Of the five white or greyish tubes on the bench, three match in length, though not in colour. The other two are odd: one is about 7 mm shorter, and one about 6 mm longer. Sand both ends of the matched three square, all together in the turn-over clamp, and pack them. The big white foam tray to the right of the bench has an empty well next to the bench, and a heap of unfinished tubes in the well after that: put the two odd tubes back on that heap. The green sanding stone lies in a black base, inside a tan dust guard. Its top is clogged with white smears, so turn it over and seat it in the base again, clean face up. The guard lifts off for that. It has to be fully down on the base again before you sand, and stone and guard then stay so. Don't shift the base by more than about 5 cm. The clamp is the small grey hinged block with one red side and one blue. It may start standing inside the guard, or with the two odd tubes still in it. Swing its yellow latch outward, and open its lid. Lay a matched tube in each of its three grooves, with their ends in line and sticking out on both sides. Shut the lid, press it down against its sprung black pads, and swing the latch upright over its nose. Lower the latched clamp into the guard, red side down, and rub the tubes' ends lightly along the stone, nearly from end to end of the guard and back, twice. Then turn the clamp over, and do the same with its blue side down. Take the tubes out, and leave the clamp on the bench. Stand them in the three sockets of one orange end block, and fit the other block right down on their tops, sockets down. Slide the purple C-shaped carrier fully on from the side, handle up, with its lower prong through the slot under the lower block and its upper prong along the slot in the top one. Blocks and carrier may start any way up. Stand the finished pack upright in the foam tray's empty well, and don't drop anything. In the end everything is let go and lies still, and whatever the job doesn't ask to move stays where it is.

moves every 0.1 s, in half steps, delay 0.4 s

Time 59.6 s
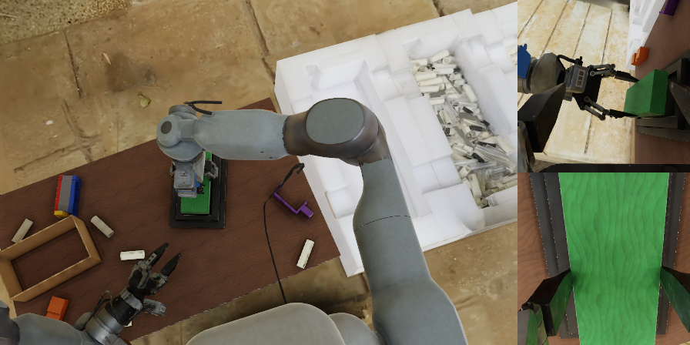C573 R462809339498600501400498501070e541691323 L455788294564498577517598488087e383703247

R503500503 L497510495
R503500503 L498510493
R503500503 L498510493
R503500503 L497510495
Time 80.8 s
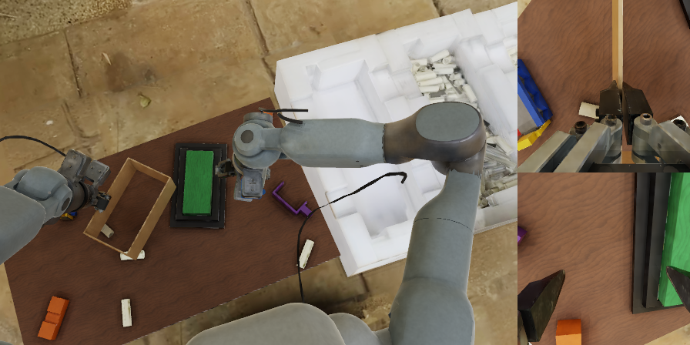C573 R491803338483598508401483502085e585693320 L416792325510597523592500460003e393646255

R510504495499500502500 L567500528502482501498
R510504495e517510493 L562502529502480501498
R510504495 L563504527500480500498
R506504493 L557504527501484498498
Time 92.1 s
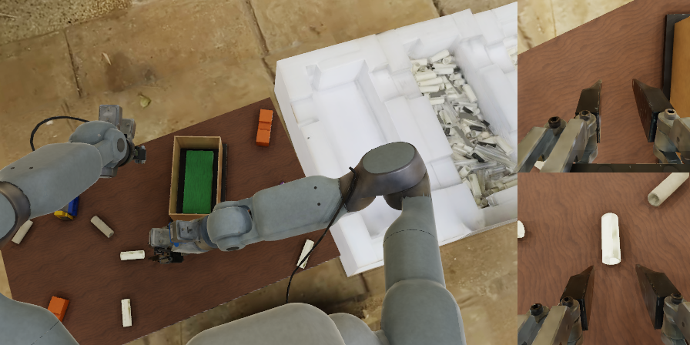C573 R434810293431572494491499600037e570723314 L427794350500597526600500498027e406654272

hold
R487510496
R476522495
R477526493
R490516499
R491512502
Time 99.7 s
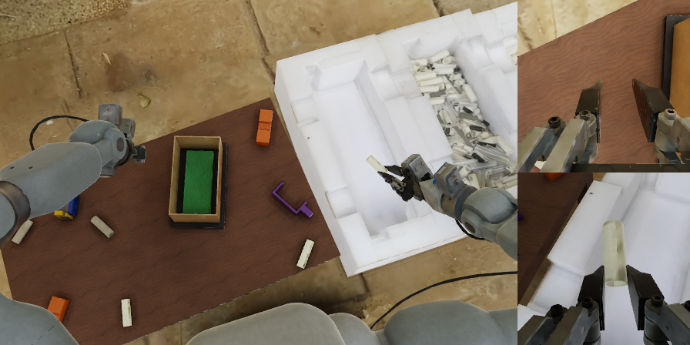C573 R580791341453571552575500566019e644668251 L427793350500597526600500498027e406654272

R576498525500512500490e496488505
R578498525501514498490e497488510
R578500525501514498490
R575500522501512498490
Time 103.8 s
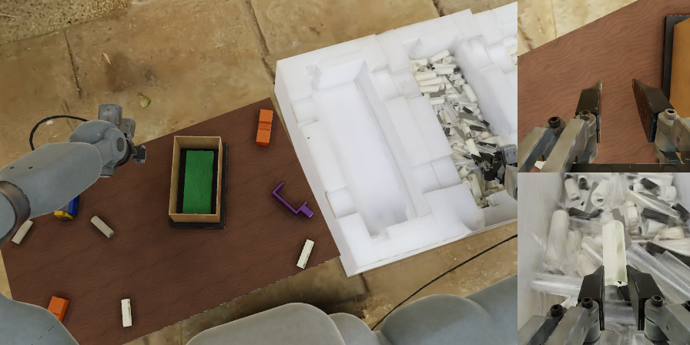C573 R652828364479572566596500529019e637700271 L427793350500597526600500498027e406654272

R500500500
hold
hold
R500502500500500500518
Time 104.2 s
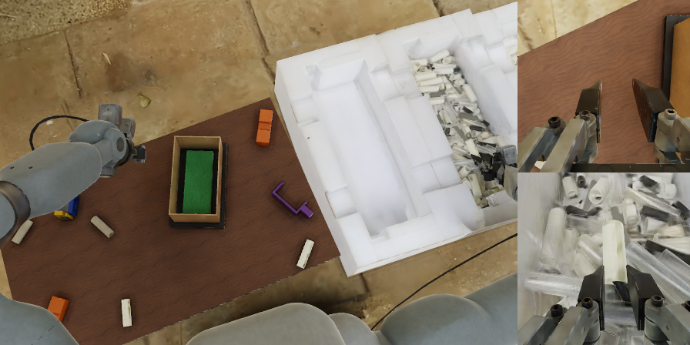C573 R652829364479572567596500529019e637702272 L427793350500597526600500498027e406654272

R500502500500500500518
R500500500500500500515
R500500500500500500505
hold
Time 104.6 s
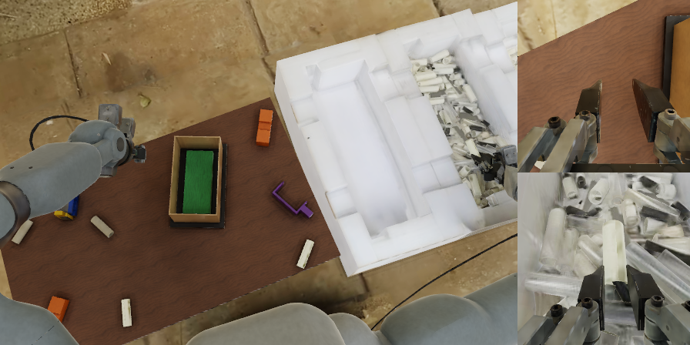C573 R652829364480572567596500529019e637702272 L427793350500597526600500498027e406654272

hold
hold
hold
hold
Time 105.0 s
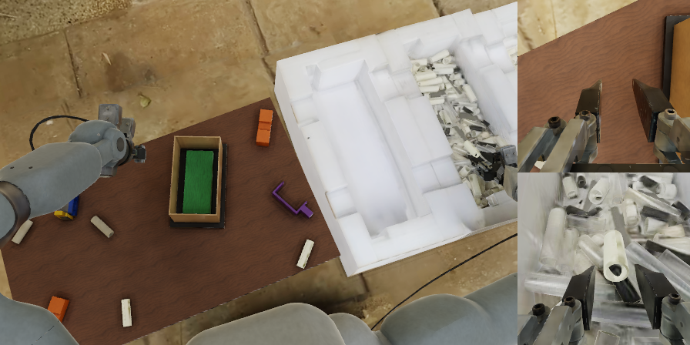C573 R652829364479572567596500529035e637700271 L427793350500597526600500498027e406654272

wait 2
R506468473500500500540
R512436447500500500540
R501414448500496500540
R469412464499492502526
R448408478499492502514
R448402484501492502506
R441410480501490502500
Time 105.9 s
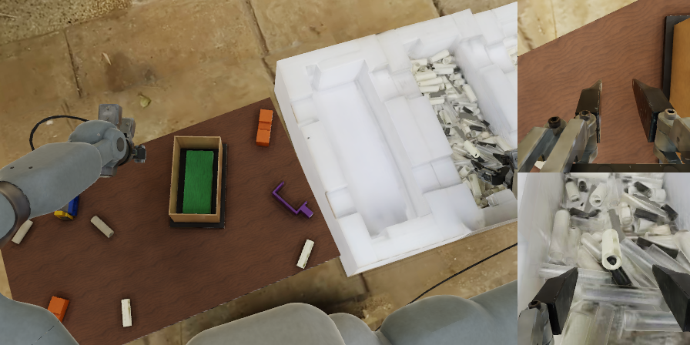C573 R655818356480572566595499530076e640689267 L427793350500597526600500498027e406654272

R433422472501488502500
R426444467501488502500
R427466466501486502500e492450491
R432478469501486502500e491462502
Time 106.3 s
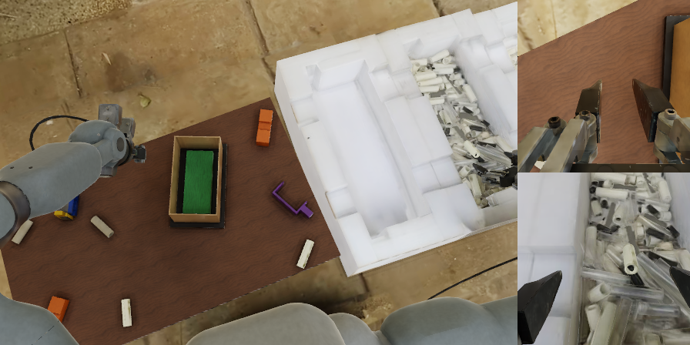C573 R647800351476572565593499536090e643671259 L427793350500597526600500498027e406654272

R438490465498488499500
R436496464500488500500
R433498467501488502500
R438500465499488502500
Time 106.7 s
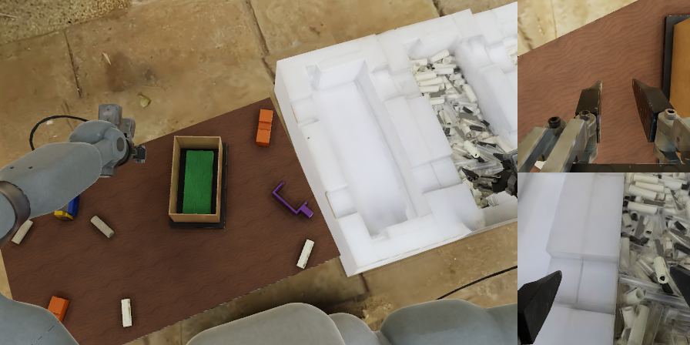C573 R633792345469571563590500545090e642661255 L427793350500597526600500498027e406654272

R438498463500486500500
R438498465500488500500
R438498465500488500500
R434498461499486502500
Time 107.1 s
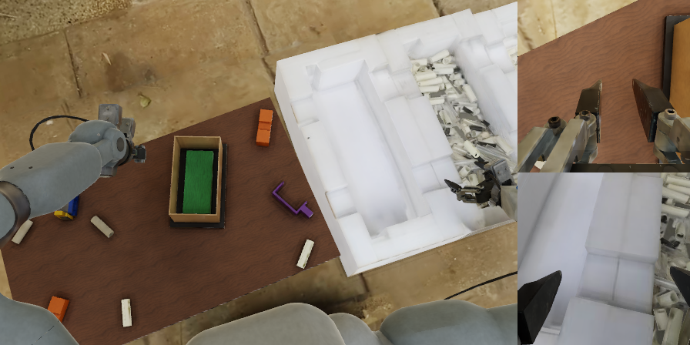C573 R621792338464571560585500552090e641657254 L427793350500597526600500498027e406654272

R438498465499488502500
R439498465500488500500
R436496464500488500500
R438496465499488502500
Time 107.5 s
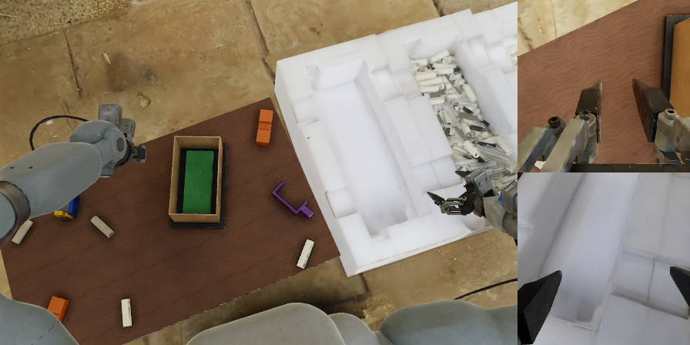C573 R610792332459572557581500559090e640655254 L427793350500597526600500498027e406654272

R436498464499488502500
R436498464500488500500
R438496465500488500500
R438496465500488500500
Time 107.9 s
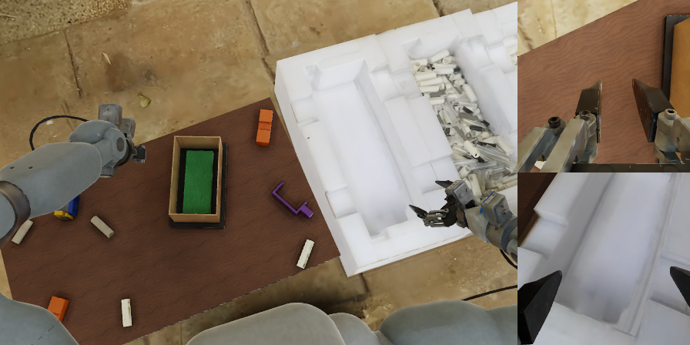C573 R596792324453572552574500567090e640653254 L427793350500597526600500498027e406654272

R436498464500486500500
R438498465499488502500
R437498466501488502500e497502516
R434498463499486502500e497504516
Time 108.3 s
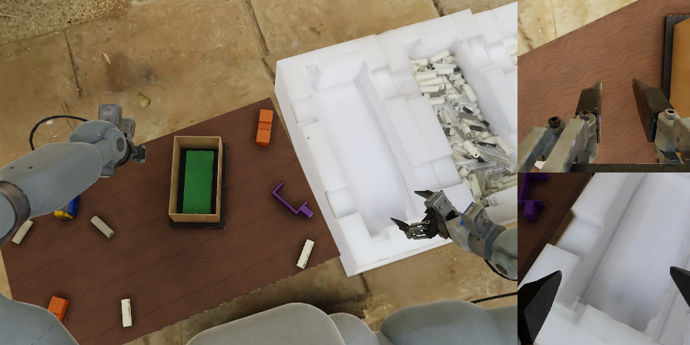C573 R585792317449572548568499573090e640653254 L427793350500597526600500498027e406654272

R434496463499488502500
R435498466499488502500
R432500463499486502500
R435498466500488500500
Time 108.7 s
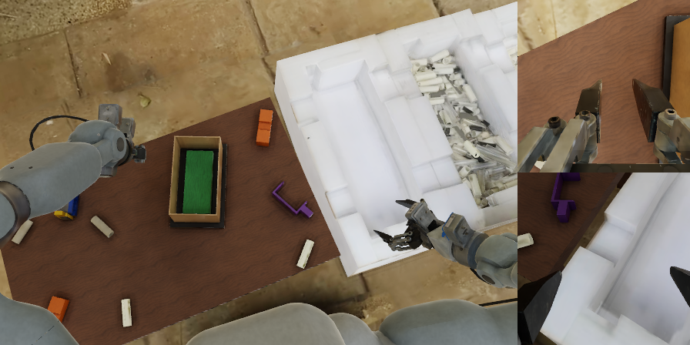C573 R572792310445572543561500579090e640654256 L427793350500597526600500498027e406654272

R437506466500488500500
R436516464501488502500
R441520468499490502500
R447532467498490501500
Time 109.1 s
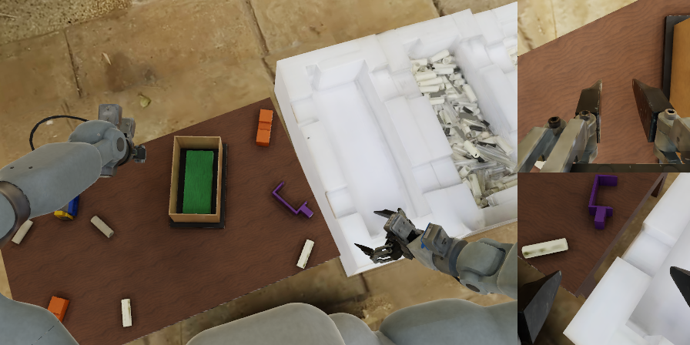C573 R560792303442572538554499584090e640657257 L427793350500597526600500498027e406654272

R452540473499490502500
R459542477500492500500
R479528487
R486522492500498500500
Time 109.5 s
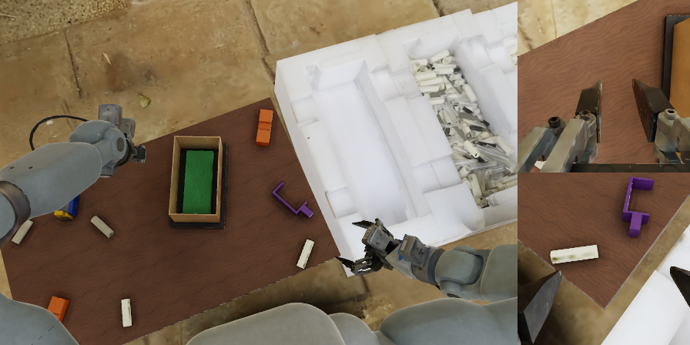C573 R550796297439572533547500588090e641664259 L427793350500597526600500498027e406654272

R488526492502496501500
R486528490
R490524493
R493518494499498498500
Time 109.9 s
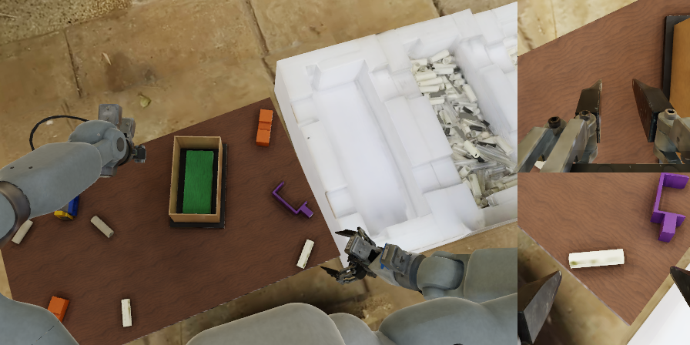C573 R543802293437571530543500590090e642675262 L427793350500597526600500498027e406654272

R493514494
R494512498
R494510500
R496510499502498501500
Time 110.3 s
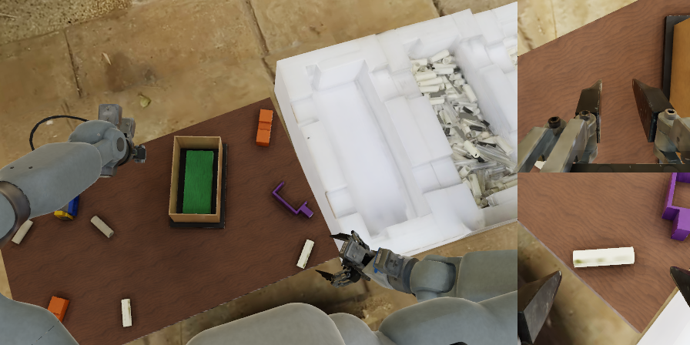C573 R540808291436571529541500591090e642681263 L427793350500597526600500498027e406654272

R495510496
R497510497
R498504499
hold
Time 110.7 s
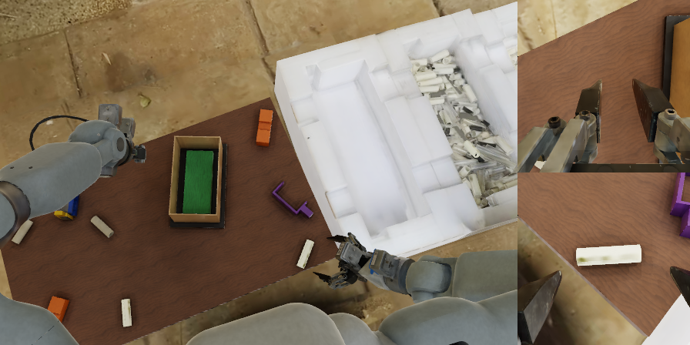C573 R539809291436571528540500592090e642683264 L427793350500597526600500498027e406654272

hold
hold
R491512503
R481522507500498500500
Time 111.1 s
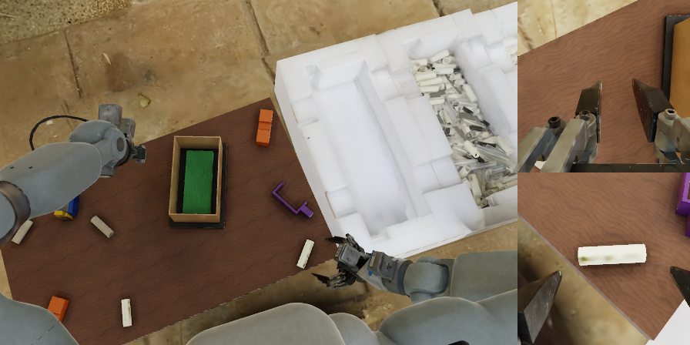C573 R538811290435571528540500592090e642686264 L427793350500597526600500498027e406654272

R479524508
R483518514500496500500
R486514511
R488510511
R489510507
R491508510
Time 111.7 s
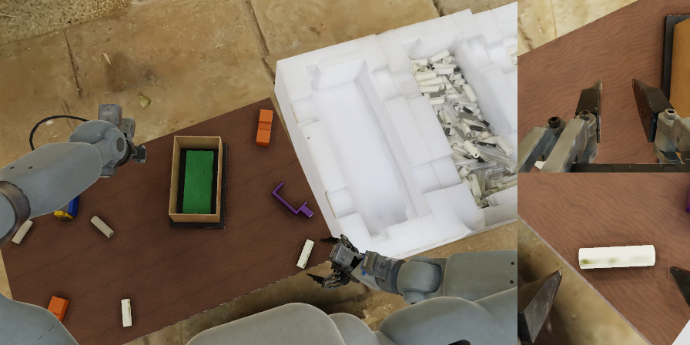C573 R535815291435571527538500592090e641691265 L427793350500597526600500498027e406654272

R491508510
R491508508
R493506508
R498502508
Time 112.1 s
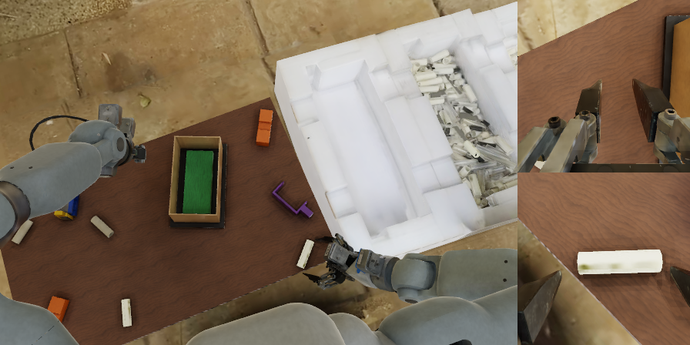C573 R532817291435571526537501593090e640695265 L427793350500597526600500498027e406654272

R498498506
R498498506
R498498506
R498498506
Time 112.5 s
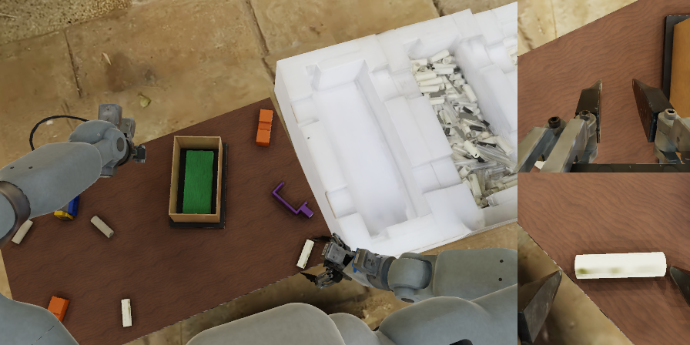C573 R531819292435571526537501593090e640697266 L427793350500597526600500498027e406654272

R499498504
R497498503
R497498503
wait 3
R499498502502498501460
R500500500502498501460
R500500500500500500460
R500500500500500500460
R500500500500500500460
R500500500500500500460
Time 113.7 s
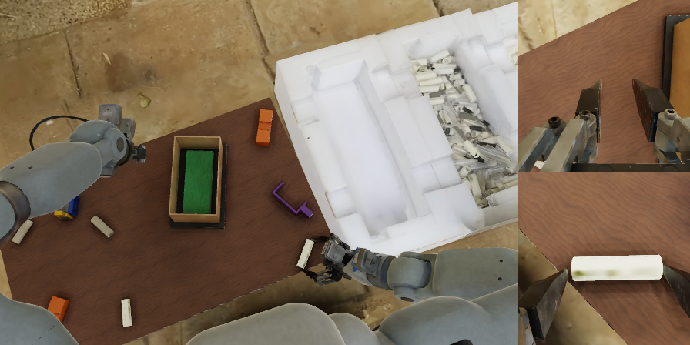C573 R531819293435571526537500593069e640697266 L427793350500597526600500498027e406654272

hold
hold
hold
hold
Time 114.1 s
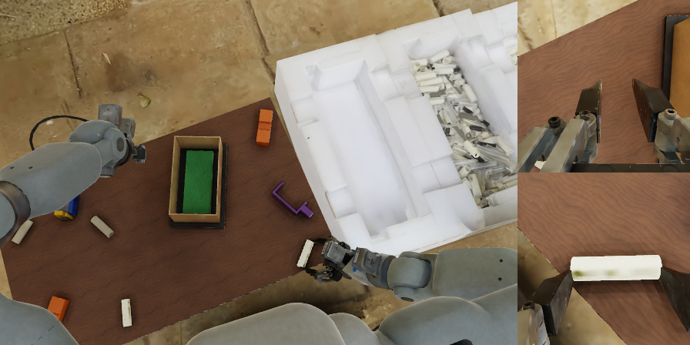C573 R531819293435571526537500593069e640694265 L427793350500597526600500498027e406654272

R505460504501498498490
R512418510
R534410531507494492490
R551426545511488484490
R560452551511486483490
R554468550511488484490
R550480542508490486490
R556488544509490484490
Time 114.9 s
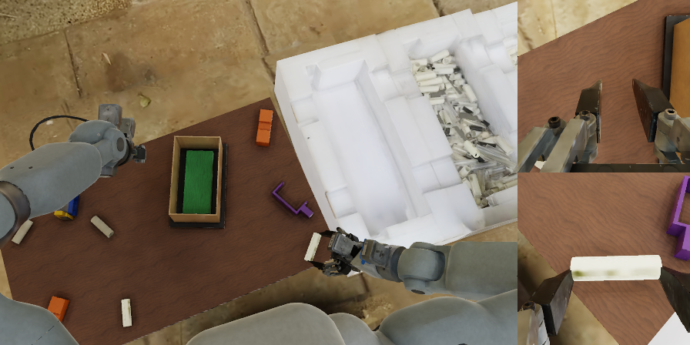C573 R539804298439575526532494594069e642681263 L427793350500597526600500498027e406654272

R561494548510488482490
R561496548507490483490
R560496551507490483490
R562500550508488481490
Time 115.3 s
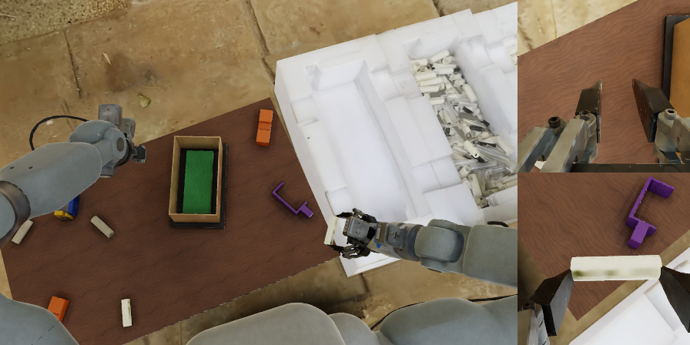C573 R548800306445579525523485596069e642671260 L427793350500597526600500498027e406654272

R560500549507490483490e496484505
R560500549507490483490e496486505
R563502546506488481490
R562502544505488483490
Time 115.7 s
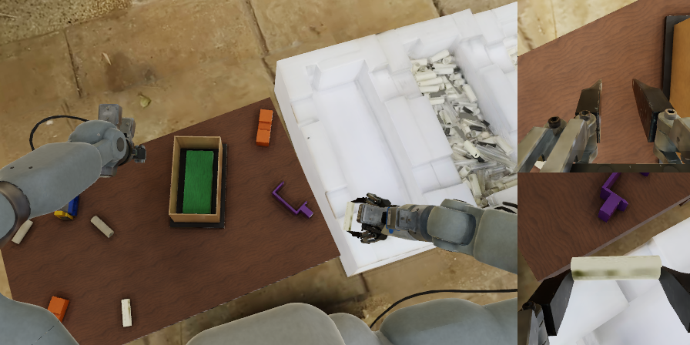C573 R560799315452584525512478597069e642668259 L427793350500597526600500498027e406654272

R561500548505488483490
R560498549505488483490
R556498550507490485490
R558500549505488485490
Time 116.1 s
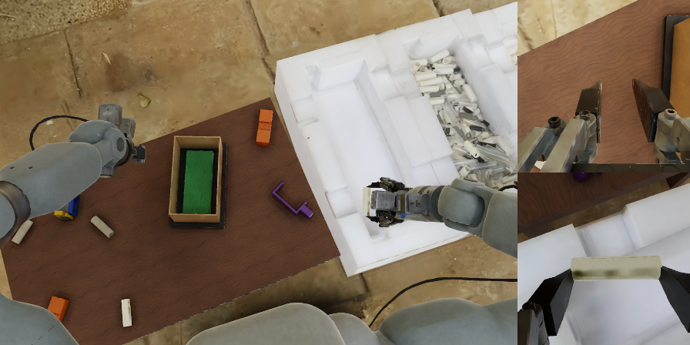C573 R572799324461589525501473596069e642667259 L427793350500597526600500498027e406654272

R559500547503486482490
R557498548505488483490
R555498548505488485490
R557498546503488484490
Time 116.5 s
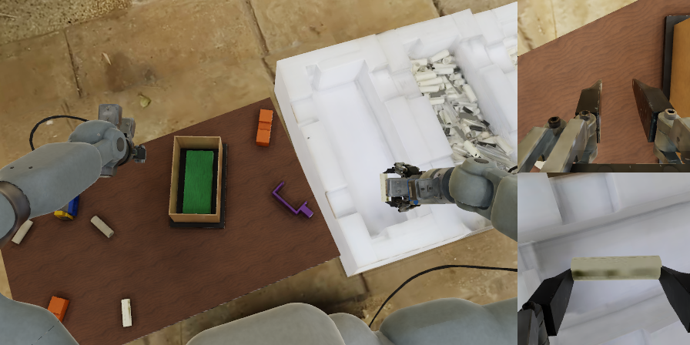C573 R582799332468592525490471595069e642668259 L427793350500597526600500498027e406654272

R557498548503488484490
R557498548503488484490
R558498549501488484490
R557498548500488485490
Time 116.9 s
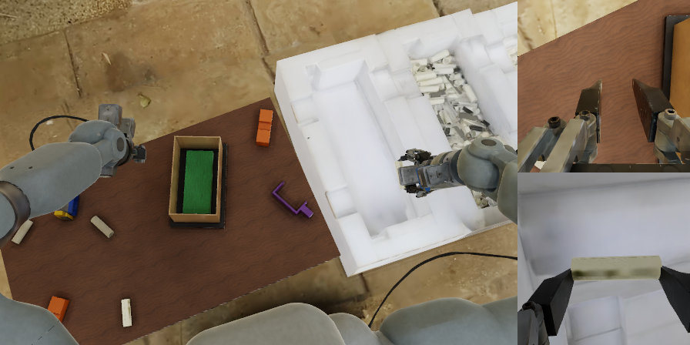C573 R595800342478595524475471592069e642673261 L427793350500597526600500498027e406654272

R556498550502488486490
R561498548501488484490
R559498547501488484490
R557498548500488485490
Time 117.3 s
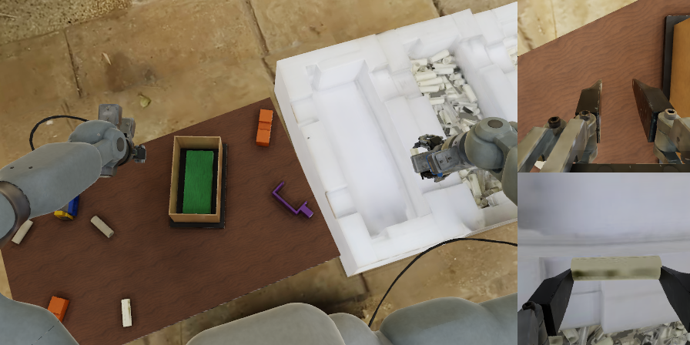C573 R606800351487597523463474589069e642679263 L427793350500597526600500498027e406654272

R559498547498486485490
R557498546500488485490
R557504546500488487490e485558516
R560510545498488485490e481566521
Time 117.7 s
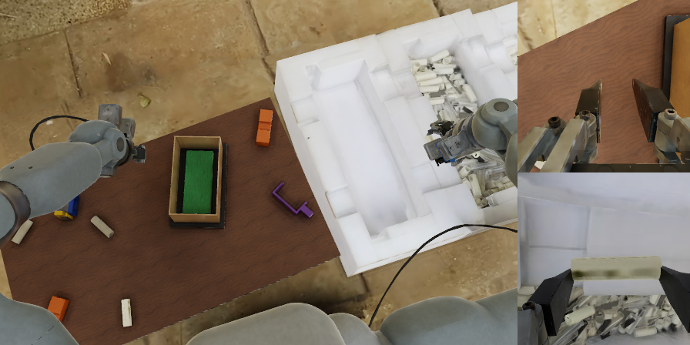C573 R616800359495597522452478585069e641686265 L427793350500597526600500498027e406654272

R557516540498490487490
R552528534497490489490
R550536536497490489490
R545544530497492489490
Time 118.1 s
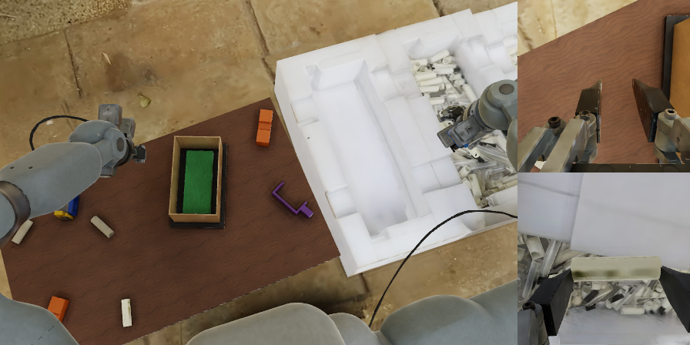C573 R628800370505597522440486579069e638697270 L427793350500597526600500498027e406654272

R538552526498494491490
R535558521498494493490
R531558514495494494490
R520536508
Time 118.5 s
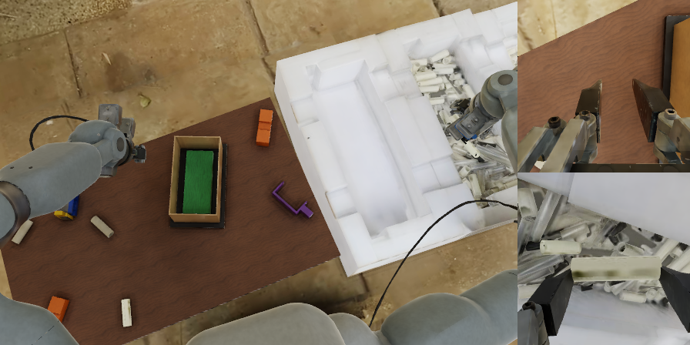C573 R638807377512597521432493573069e632707276 L427793350500597526600500498027e406654272

R519528508499500498490
R519528508499498496490
R513532504
R511526503499498498490e486498519
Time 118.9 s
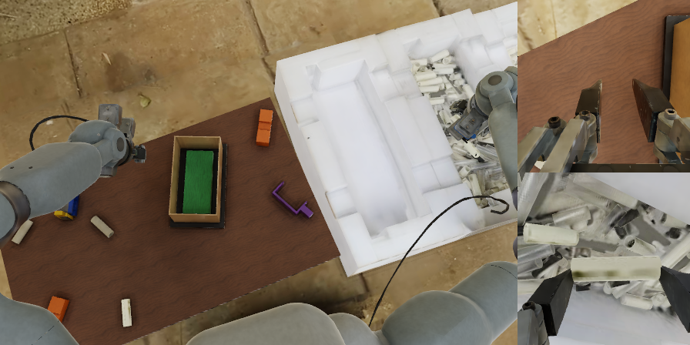C573 R643817381515597520429496570069e626714282 L427793350500597526600500498027e406654272

R514518502e490494518
R515514500
R512512502499498498490
R506514500
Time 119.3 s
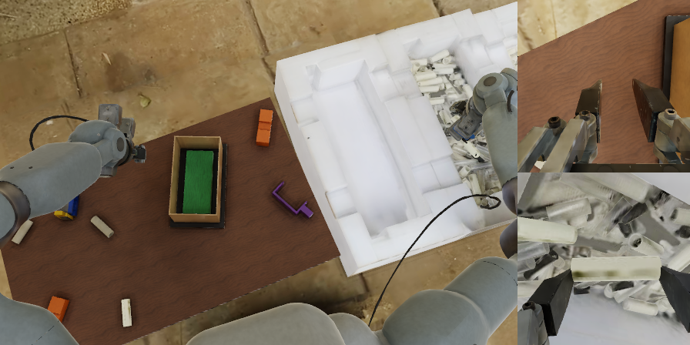C573 R645822383516597520428497569069e623716285 L427793350500597526600500498027e406654272

R506512502
R508512500
R506508500499500498490
R505504497e497490510
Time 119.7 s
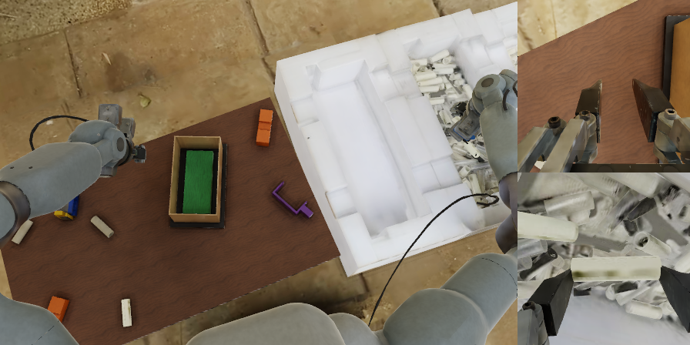C573 R646825384517596520427499568069e621716287 L427793350500597526600500498027e406654272

Re500488508
R509498498
R509498497
R507500498
